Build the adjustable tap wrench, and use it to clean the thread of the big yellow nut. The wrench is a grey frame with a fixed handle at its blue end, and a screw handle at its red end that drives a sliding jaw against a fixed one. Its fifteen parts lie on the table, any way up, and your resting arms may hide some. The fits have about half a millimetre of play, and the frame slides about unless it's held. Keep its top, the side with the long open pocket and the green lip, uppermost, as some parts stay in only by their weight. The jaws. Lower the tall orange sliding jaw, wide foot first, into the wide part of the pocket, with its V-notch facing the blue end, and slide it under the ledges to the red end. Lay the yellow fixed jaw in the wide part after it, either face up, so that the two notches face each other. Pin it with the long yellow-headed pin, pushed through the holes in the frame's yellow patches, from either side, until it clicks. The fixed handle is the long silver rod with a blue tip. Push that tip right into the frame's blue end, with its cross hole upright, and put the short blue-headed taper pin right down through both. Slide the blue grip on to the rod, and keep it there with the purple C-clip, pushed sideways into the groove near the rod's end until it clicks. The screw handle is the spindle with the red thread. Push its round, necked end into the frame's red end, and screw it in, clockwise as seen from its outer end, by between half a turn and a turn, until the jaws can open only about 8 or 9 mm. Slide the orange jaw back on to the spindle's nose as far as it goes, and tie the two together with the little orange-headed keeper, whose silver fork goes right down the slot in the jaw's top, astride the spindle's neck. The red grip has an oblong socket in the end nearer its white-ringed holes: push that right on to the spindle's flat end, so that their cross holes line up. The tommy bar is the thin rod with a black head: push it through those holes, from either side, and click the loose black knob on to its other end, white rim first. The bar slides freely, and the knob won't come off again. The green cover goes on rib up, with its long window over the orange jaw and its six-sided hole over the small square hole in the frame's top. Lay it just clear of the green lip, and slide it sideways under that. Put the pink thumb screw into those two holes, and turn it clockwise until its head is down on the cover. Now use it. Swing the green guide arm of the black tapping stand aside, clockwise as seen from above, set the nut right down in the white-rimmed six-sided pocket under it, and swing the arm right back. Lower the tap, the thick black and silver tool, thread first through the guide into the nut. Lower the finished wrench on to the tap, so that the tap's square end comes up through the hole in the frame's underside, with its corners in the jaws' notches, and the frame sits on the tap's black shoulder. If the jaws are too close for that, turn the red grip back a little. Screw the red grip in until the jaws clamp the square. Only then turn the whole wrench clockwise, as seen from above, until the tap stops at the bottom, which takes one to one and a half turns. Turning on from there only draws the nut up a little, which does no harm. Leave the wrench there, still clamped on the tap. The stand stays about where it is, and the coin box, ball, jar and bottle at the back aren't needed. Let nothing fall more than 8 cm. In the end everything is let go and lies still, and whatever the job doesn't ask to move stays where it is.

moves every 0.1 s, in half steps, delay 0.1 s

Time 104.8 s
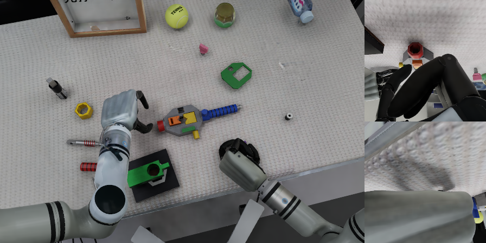C571 R540691298519570569404499528030e600626262 L480678312569571515479500598041e428601241

R503502503499502498477
R501500502499500498483
R501500502500500500483
R501500502500500500483
R500490500
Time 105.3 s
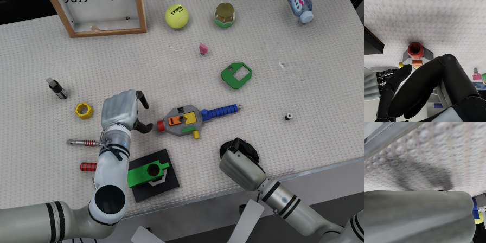C571 R540691298520570568404500528022e601626261 L480678312569571515479500598041e428601241

R500480500
R501466502
R503456503
R501472504
R503492505
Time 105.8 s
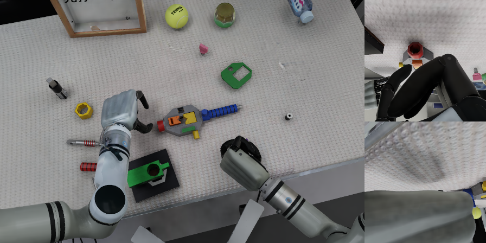C571 R540684298520570568404500528022e604623264 L480678312569571515479500598041e428601241

hold
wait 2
R500498502491508510490
R499498504480514522490
R502496509477516525490
R505496514478516523490
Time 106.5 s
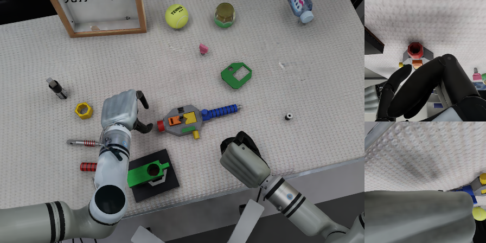C571 R539684298516579560406493534022e605622265 L480678312569571515479500598041e428601241

R502494517476518521490
R502494517476518521490
R501494521477516525490
R503496523478516523490
R502494525478516521490
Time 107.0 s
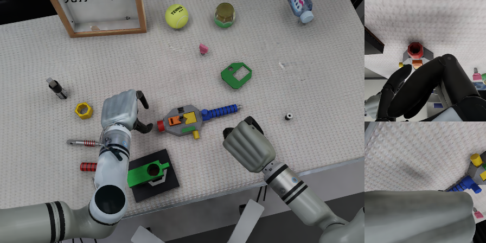C571 R540682303504592539416482551022e608619266 L480678312569571515479500598041e428601241

R500494525476516523490
R502494527476516523490
R501494529478516523490
R501494529478516523490
R499494529478516523490
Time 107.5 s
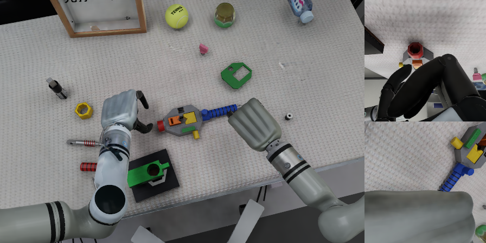C571 R540681309487597518429478567022e611614268 L480678312569571515479500598041e428601241

R499496529478516523490
R502498527476516523490
R502498527476516523490
R500498527478516523490
R500500525478514523490
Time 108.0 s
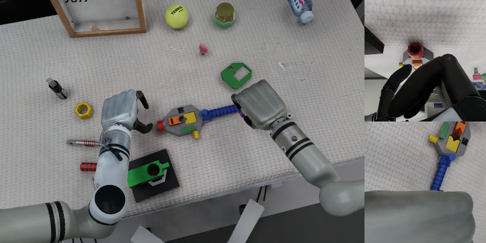C571 R540680316466594501446480582022e614609270 L480678312569571515479500598041e428601241

R503504523476516523490
R505506522476516521490
R503506519478516521490
R503504513486510513490
R502506509486508513490
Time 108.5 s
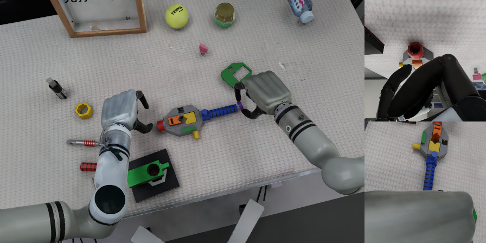C571 R539681321447584488461488591022e616606270 L480678312569571515479500598041e428601241

R502510509481512518490
R506508510487510511490
R503508505486510513490
R501512504481514520490
R505512505485510513490
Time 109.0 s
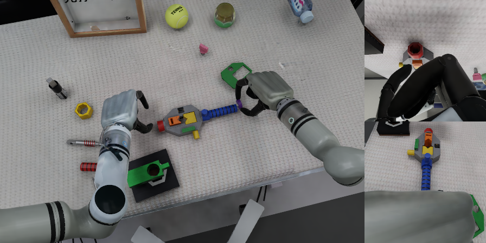C571 R539683323434573483471496596022e617606270 L480678312569571515479500598041e428601241

R502506500495504505490
hold
hold
hold
hold
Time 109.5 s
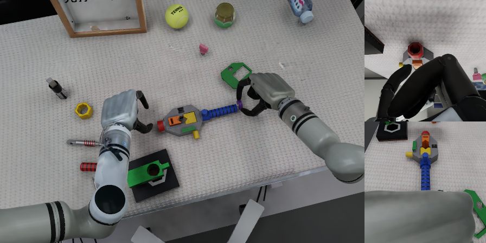C571 R540684323430569482474499597022e618607269 L480678312569571515479500598041e428601241

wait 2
R501504502
R504506501501500502490
R502508499
R500510498
R499510498
R499512498
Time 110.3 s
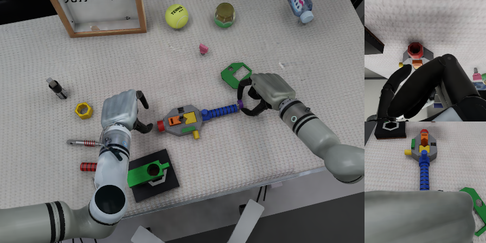C571 R540685323429569483475498597022e618608268 L480678312569571515479500598041e428601241

R495508497
R491504496
R493506496
R497510497
R499512498
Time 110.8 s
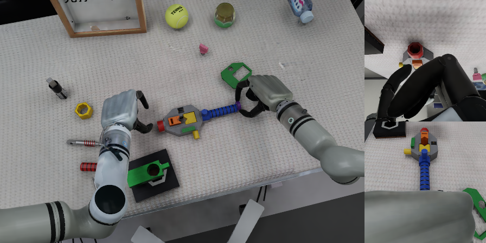C571 R539687323429568483475498597022e617610267 L480678312569571515479500598041e428601241

R499514498
R499514498
R497516495
R499510496
R499506496
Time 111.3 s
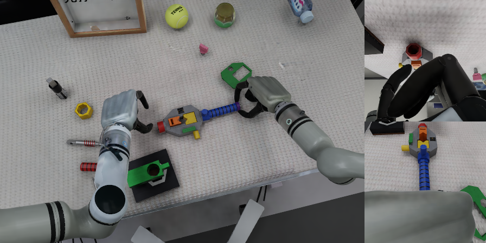C571 R539690324429569483475498597022e616612267 L480678312569571515479500598041e428601241

R499506494
R499506494
R499506494
R499506494
R499504494
R499504494
R499504494
R499504494
R499504494
R499504494
R499504494
R499504496498500500514 L473496491500506498500
R500502498500500500509 L445492482502514499500
R500502500 L432496481504514501500
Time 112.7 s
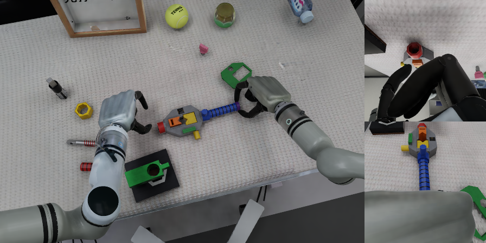C571 R539690324429569483475497597022e616612267 L478677310571569513482499598041e425599239

R500500500500500500514 L437498478504512501495
R502498499498500500514 L434498476501510502495
R502496500500500500508 L430498477501508502500
R501478502 L431498479501508502495
R501464502 L430502477501510502495
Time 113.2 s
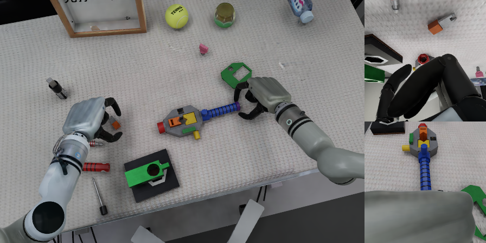C571 R539690323429568483475498597032e616611267 L461676305572569508492497600041e414592226

R502458507 L431500479501508502500
R499460514 L433506478501508502500
R498462518 L441508481504510501500
R498466516 L447512483501510504500
R499474514 L458510486501508506500e497488497
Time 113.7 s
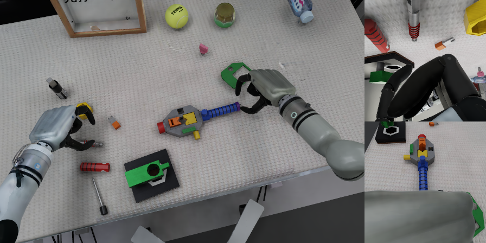C571 R539681325429568483475498597032e618606269 L446677300574567505498495600038e409591214

R498482510 L475504492501506504500
R499490506 L483510494501506504500
R499494504 L486512497503506503500
R499494504 L487514495
R499494504 L491512494502506500500
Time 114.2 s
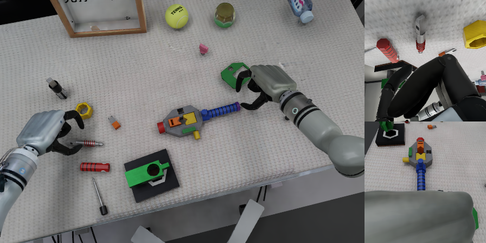C571 R539679326429568483475498597032e618604270 L439679298573569502503494600038e409590214

R499494504 L493510496
R501496502 L493512496501506502500
L495510497
L494508499500504500500
L498504500
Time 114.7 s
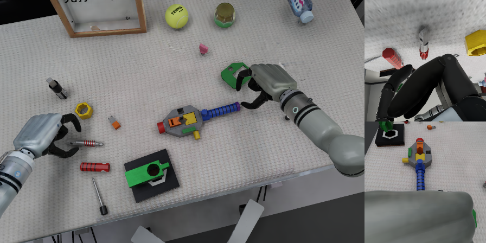C571 R539678326429569483475498597032e618603270 L437682297573568500506493600038e410591216

hold
L504500499
hold
hold
hold
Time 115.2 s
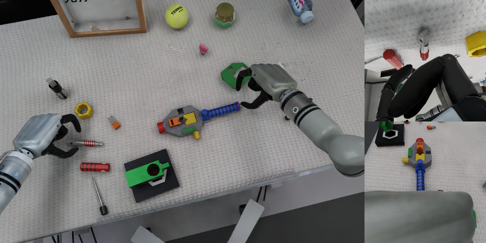C571 R539678326429569483475498597032e618603270 L437682297573568500507493600038e410591217

hold
L502520500494500501500
L501542502489500502500
L502546500491502502500
L502540499
L502524499500500500477
L504514499500500500477
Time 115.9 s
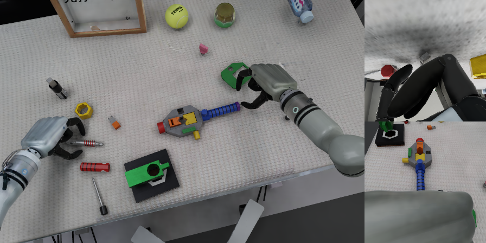C571 R539678326429569483475498597032e618603270 L437691297572569496507499600030e413596221

L502504500500500500482
L500502500500500500489
L500500500500500500492
L500500500500500500492
L500500500500500500492
L498490500
L498480500
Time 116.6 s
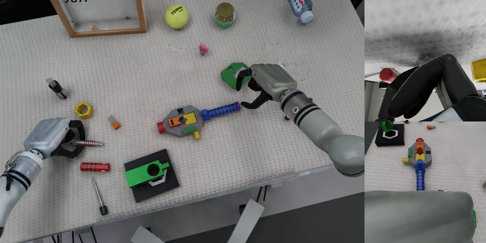C571 R539678326429569483475498597032e618603270 L438692297572569495508499600012e413596221

L495462503
L493454502
L493470502
L494490501
L496498499
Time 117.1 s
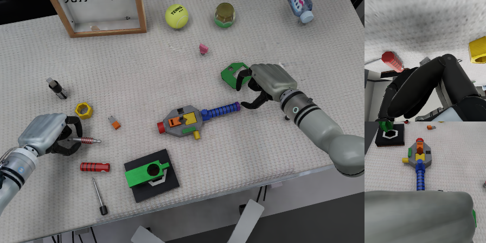C571 R539678326429569483475498597032e618603270 L438685297572569495508498600012e411591219

L496498501
L495498503
L495498503
hold
hold
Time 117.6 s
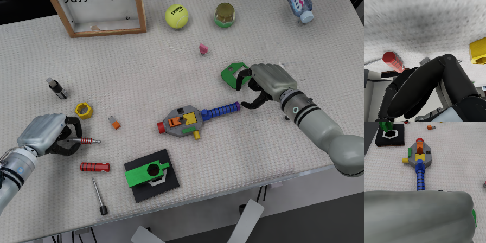C571 R539678326429569483475498597032e617603271 L438684297572569495508499600012e411591219

hold
R474498489501498486506 L528500505496486501492
R448494477505496472506 L545500509493474502492
R450494477501496486500 L555498501490476489492
R460502480500500492506 L562500501491478487492
R457508481502500484506 L573504505494482492492
R435504470501496486505 L581506507494482492492
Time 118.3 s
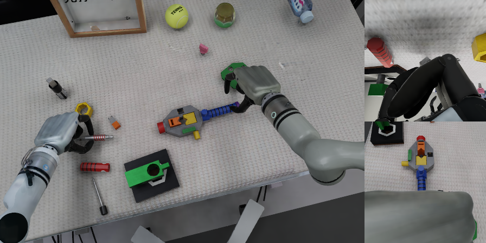C571 R530678322441580485473499596036e607605277 L448685299570571504492503600012e411595216

R450512477503498486505 L574510508494482499492
R466520486501498488500 L568512508494484499492
R478520488500500490500 L559512504495488497492
R482516491502500492500 L545510503496492499492
R487510493 L529506501
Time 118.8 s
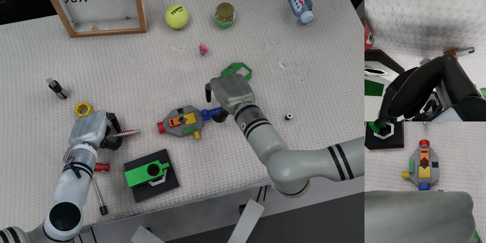C571 R520681318451586486471500596038e593609280 L463687301570570510478507597012e418599228

R495506497 L524508502498496500492
L520510503498494501492
L524508502496494499492
L520506503
L517506504498496500492
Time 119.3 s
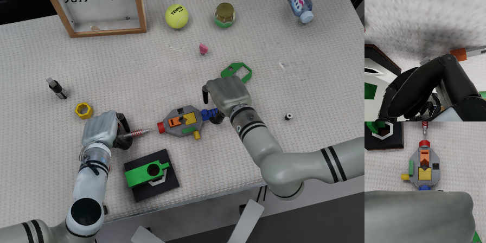C571 R519681318451586486471500596038e591610280 L468689302570571512474510596012e422603232

L516506504
L516506502500496500492
L514506501
L512504501
L506502501
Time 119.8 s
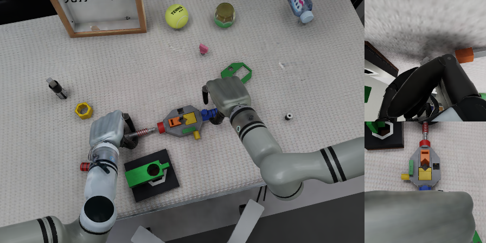C571 R519682318452586486471500596038e591610280 L472690303569571514471510595012e425605234

hold
hold
hold
hold
hold
hold
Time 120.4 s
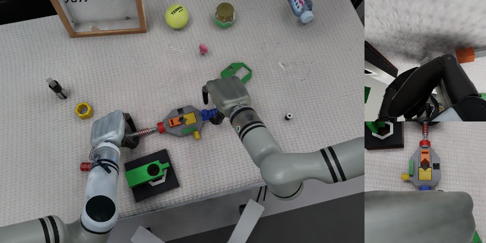C571 R519682318452586486471500596038e591610280 L472690303569571514471510595012e426605234

hold
R498512500
R494522499500500498500
R493522496
R493512496
R496510499
R496512499
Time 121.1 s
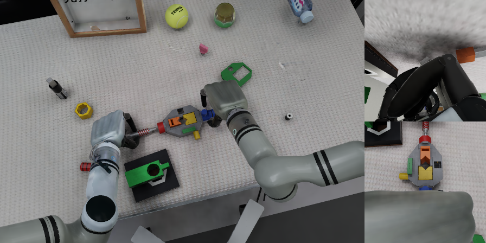C571 R518686317453587486471500596038e589613279 L472690303569571514471510595012e426606235

R496514499
R494514499
R496508499
R498504500500498500487
R498504500500498500487
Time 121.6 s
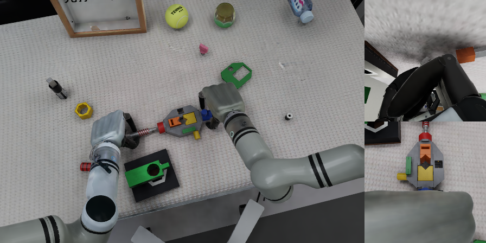C571 R517689317453587485471500596038e587614278 L472690303569571514471510595012e426606235

R500502502500500502467
R500500502500500502471e497494505
R500500500500500500478e494492507
R500500500500500500478
R500500500500500500478
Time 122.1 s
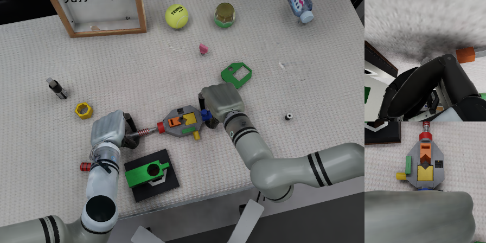C571 R517689317453587485470500595027e587614279 L472690303569571514471510595012e426606235

hold
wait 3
L502498499500500502492
L506498499
L512500501
L514500503
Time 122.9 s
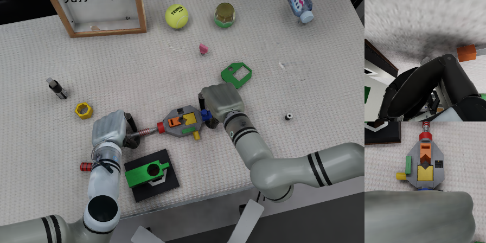C571 R517689317453587485470500595027e587613279 L473690303569572513471510595012e426606235

L513500505
L511500505
L512500503
L513498505
L513498505
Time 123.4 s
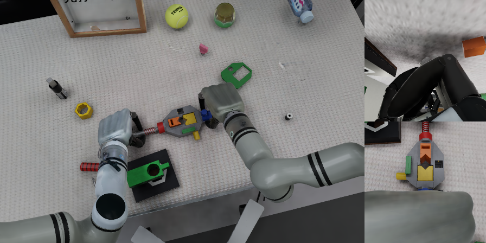C571 R517689317453587485470500595027e587613279 L476690304569571513471510595012e429607237

L513500505
L512502503
L514500503
L507500504
hold
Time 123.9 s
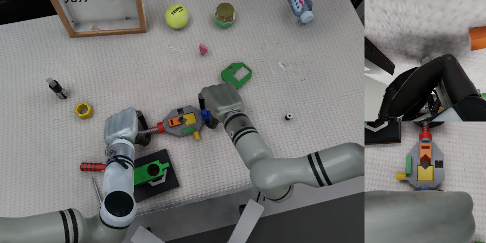C571 R517689317453587485470500595027e587613279 L479690305569571513471510595012e431608239

hold
hold
L506500501498500500492
L512500503496500499492
L516500504
L516500504496500499492
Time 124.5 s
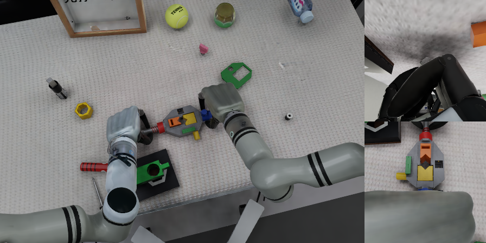C571 R517689317453587485470500595027e587613279 L481690305569571512471511595012e432608240

L516500504
L514500503
L512500501498500500492
L510500500
L506500499
